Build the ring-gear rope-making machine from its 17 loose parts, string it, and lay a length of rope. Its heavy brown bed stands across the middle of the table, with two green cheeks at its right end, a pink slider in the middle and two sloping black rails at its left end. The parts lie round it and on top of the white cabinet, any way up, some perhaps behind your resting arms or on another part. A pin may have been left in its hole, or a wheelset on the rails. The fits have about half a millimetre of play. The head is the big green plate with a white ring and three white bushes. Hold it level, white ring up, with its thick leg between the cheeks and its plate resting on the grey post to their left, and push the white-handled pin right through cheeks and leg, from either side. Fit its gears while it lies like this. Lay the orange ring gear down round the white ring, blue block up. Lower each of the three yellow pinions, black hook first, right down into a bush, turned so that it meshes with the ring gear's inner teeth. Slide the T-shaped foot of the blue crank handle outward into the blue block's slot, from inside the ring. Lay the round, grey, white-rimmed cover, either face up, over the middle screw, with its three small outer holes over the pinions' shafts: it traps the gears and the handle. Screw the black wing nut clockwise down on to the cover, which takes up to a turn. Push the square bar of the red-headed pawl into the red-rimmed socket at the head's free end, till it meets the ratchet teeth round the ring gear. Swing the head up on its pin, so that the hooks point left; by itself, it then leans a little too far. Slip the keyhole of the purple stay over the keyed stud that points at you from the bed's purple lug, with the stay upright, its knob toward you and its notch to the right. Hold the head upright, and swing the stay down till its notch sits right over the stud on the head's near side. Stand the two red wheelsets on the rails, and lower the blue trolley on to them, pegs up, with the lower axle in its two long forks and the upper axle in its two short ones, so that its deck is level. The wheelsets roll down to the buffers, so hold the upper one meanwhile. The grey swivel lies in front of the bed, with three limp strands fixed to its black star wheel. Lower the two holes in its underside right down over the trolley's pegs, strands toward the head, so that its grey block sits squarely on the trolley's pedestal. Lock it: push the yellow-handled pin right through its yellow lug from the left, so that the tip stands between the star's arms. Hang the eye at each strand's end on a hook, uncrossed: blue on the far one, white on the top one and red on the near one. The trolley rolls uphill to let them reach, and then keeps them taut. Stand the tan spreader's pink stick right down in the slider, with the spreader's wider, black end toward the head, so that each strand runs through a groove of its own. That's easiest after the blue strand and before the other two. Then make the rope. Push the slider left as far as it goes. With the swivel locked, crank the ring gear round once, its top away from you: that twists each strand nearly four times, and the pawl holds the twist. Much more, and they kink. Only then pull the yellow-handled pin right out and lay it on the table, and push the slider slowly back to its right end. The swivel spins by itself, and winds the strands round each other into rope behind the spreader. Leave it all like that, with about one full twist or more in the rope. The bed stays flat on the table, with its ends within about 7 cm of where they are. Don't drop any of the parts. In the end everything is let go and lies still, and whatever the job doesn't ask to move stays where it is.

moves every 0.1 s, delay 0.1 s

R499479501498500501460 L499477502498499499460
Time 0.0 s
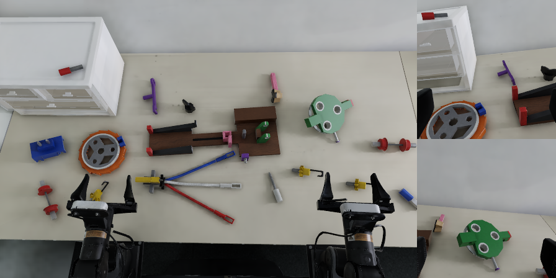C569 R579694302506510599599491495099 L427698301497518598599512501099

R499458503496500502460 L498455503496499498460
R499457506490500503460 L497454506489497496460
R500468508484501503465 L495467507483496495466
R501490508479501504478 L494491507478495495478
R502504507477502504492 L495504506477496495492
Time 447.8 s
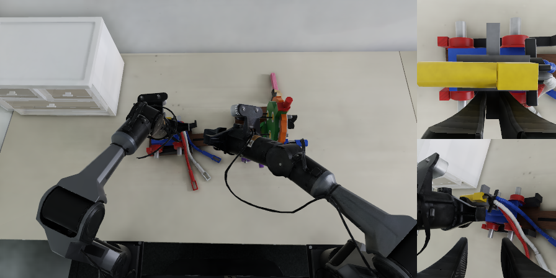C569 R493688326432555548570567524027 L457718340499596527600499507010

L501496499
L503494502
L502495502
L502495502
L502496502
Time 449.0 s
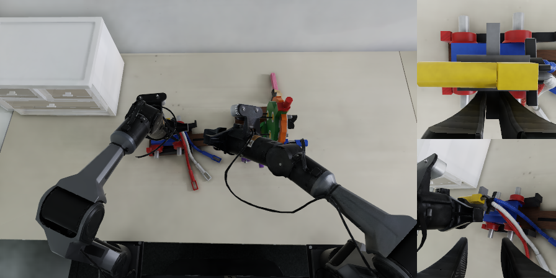C569 R493688326432555548570567524027 L456717339499597525600499507010

hold
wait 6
L499502500
L499504500
L499505499
L499506499
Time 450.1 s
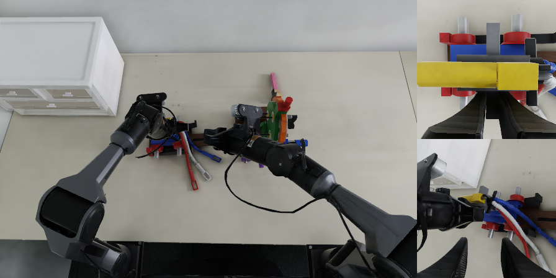C569 R493688326432555548570567523027 L456717339499597526600499507010

L500507499
L500507500
L500507500
L500508500
L500507500
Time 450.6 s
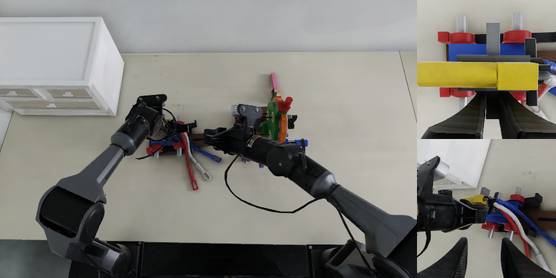C569 R493688326432555548570567523027 L457719339500597526600499507010

L500506500
L500505500
L500505501
L499505501
L499505501
L500504501
L500503500
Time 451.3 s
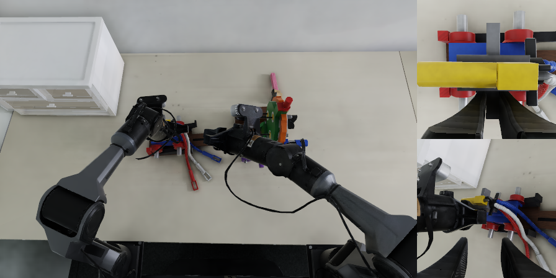C569 R493688326432555548570567523027 L456720339499597526600499507010

hold
hold
hold
hold
hold
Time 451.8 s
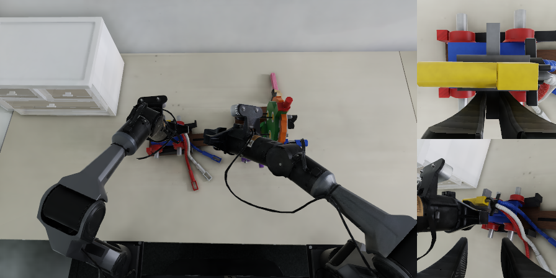C569 R493688326432555548570567523027 L456720339499597525600499507010

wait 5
L500502500
L500504500
L500505501
L500507501
L500508500
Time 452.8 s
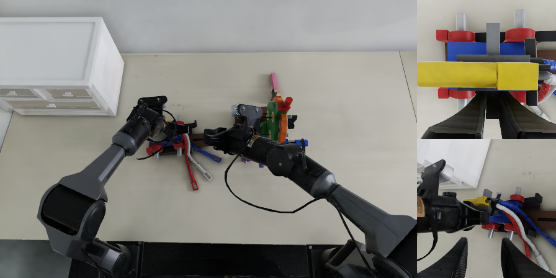C569 R493688326432555548570567523027 L456721339499597526600499507010

L500508500
L500508501
L500508501
L500506500
L500504500
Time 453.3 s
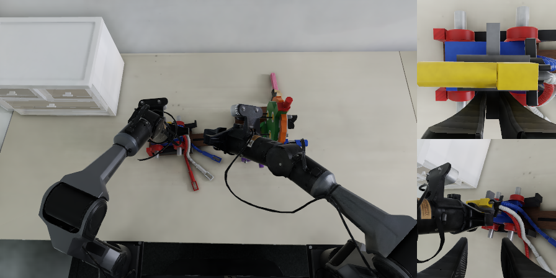C569 R493688326432555548570567523027 L456723339499597526600499507010

L500503500
L500503500
L500503500
L500503500
L499503500
L500503500
L500502500
L500502500
L500502500
L500502500
L500502500
L500502500500500501514
L501502500500500501512
L500502500500500500509
hold
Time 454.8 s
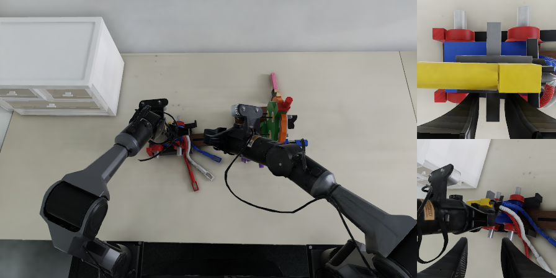C569 R493688326432555548570567523027 L456725339499597526600499508021

L500498500
L501498500
L500498500
L500498500
L500498500
L501498500
L500498500
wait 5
R508481512504504502500 L501487497500500500507
R516462523509508505500 L501475494500500500507
R524451537512511506500 L505467493501505501500
R527448545513513506500 L510466493501511501500
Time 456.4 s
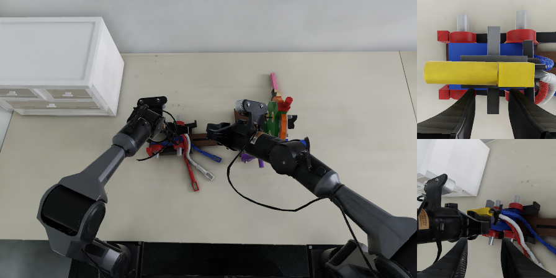C569 R496683330433552553570568522027 L456719339499596527600499507028

R526463547509512503500 L513477494501514502500
R523478545506510501500 L513487495500515502500
R521490544503508498500 L513493497500515502500
R513500530501505497500 L509498497499510502500
R513506528499504497500 L509498497500510502500
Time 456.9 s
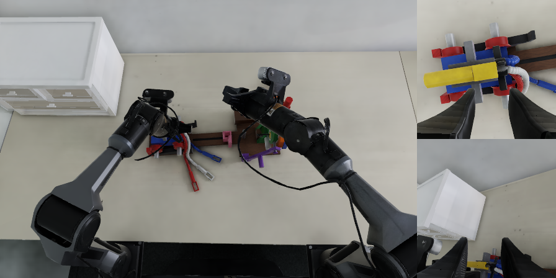C569 R506670348440543568570568519027 L461710340503595532599501488028

R515509531498504496500 L510497498500512502500
R519510538498505495500 L512495499501514502500
R513508528498504497500 L510497498500510502500
R515508527498504497500 L510499497500510502500
R519510529498504496500 L510499497500511502500
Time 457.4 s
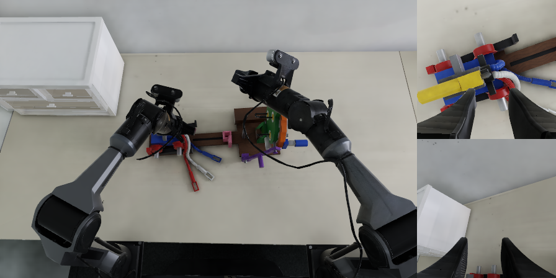C569 R512673360447546571574566513027 L465707341506594534596503473028

R524512535498505496500 L511499498500514503500
R518510526498503496500 L509500498500510502500
R518512524498503496500 L509503497499511503500
R520513526498503495500 L510505497499512503500
R525516531498504495500 L511505498499514504500
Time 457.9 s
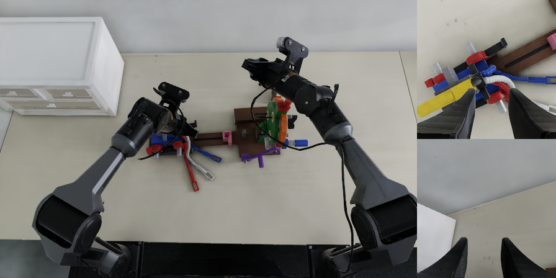C569 R520676371453550573577564506027 L468705341509593536591507458028

R519513523498503496500 L509507497498510503500
R519516522497502495500 L509509497498510503500
R521519523497502494500 L509511497497511503500
R526523528497502493500 L510512497497514504500
R520518520498502495500 L508510497497510503500
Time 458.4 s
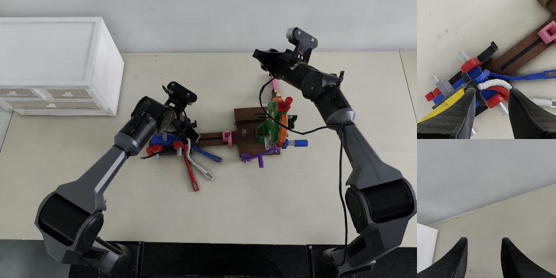C569 R529682381459554573580560500027 L471705342511593535582511444028

R519521518497501494500 L508511497498510503500
R520525519497501493500 L509513497497511504500
R524530522496500492500 L510514496497514504500
R518524516497500494500 L508513497497511503500
R516527513496499493500 L508513496497511503500
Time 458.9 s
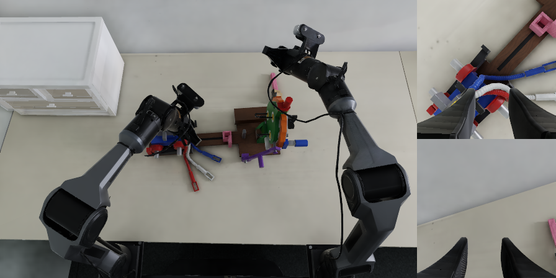C569 R538691389465560572584554495027 L473707342513594533571514431028

R515531513496498492500 L508514497498511503500
R517537515495498491500 L509516496498513504500
R513529511496498493500 L508513497498510503500
R510532507496497492500 L508515496497510503500
R508535506496496491500 L508516496497512503500
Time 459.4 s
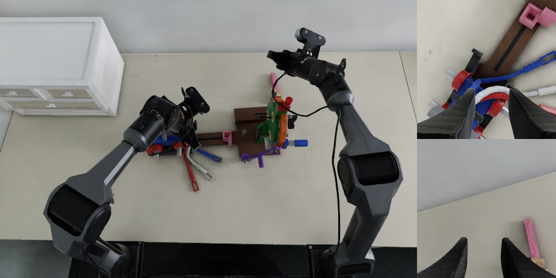C569 R544703393469567568588547493027 L475709342514594530559517421028

R507542506495495489500 L509518496497514504500
R506532505496496492500 L508515497497510503500
R506533503496495492500 L508515497497510503500
R505535502496494491500 L507516496497511503500
R506542502494493490500 L508518495497514503500
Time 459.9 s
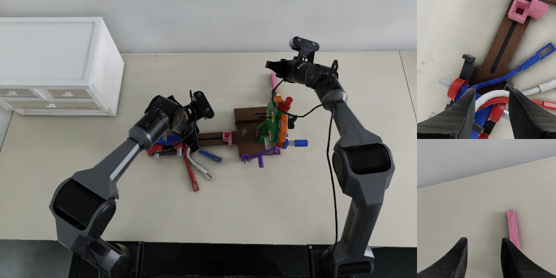C569 R546717394473574562593537496027 L478713341514595527545518413028

R505533501496495492500 L506516495497510502500
R504534499495494492500 L507517495497510502500
R505537498495494492500 L507519495496511503500
R506544497494493490500 L507522494496514504500
R504534498495494492500 L506518494497510503500
